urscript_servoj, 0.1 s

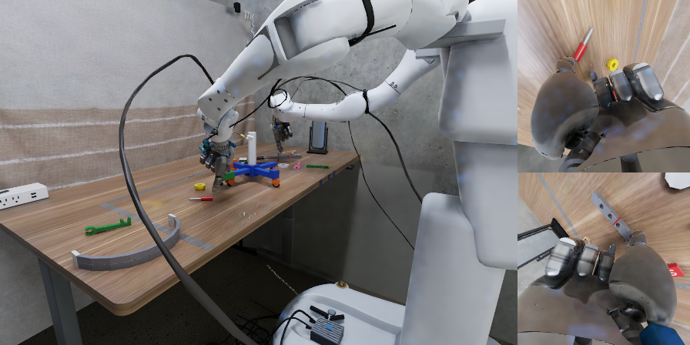R joints -16 0 -14 -54 -119 -53 76, 615 -339 60, -31 -13 -94, -37 93 -1, 37, tips -52 -139 234, -48 -185 235, -20 -142 134, 1 -143 131, 21 -149 123. L joints -4 73 82 -97 64 -28 3, 553 263 45, 40 31 -86, 62 -79 0, 39, tips -68 141 220, -68 192 221, -32 149 122, -11 151 120, 9 157 112. Camera -16 916 329, 50 -82 -27, -85 -52 0
servoj([-0.2735, 0.0066, -0.2413, -0.9368, -2.0846, -0.9307, 1.3246]) # right
rq_move(156) # right
set_thumb([-0.052, -0.139, 0.234]) # right
set_index([-0.048, -0.185, 0.235]) # right
set_middle([-0.020, -0.142, 0.134]) # right
set_ring([0.001, -0.143, 0.131]) # right
set_little([0.021, -0.149, 0.123]) # right
servoj([-0.0684, 1.2668, 1.4296, -1.6949, 1.1092, -0.4810, 0.0544]) # left
rq_move(149) # left
set_thumb([-0.068, 0.141, 0.220]) # left
set_index([-0.068, 0.192, 0.221]) # left
set_middle([-0.032, 0.149, 0.122]) # left
set_ring([-0.011, 0.151, 0.120]) # left
set_little([0.009, 0.157, 0.112]) # left

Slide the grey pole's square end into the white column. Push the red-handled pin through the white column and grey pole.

servoj([-0.2927, 0.0113, -0.2348, -0.9289, -2.0674, -0.9435, 1.2984]) # right
rq_move(158) # right
set_thumb([-0.052, -0.138, 0.234]) # right
servoj([-0.0534, 1.2456, 1.4361, -1.6555, 1.1072, -0.4628, 0.0633]) # left
rq_move(153) # left
set_index([-0.068, 0.193, 0.221]) # left
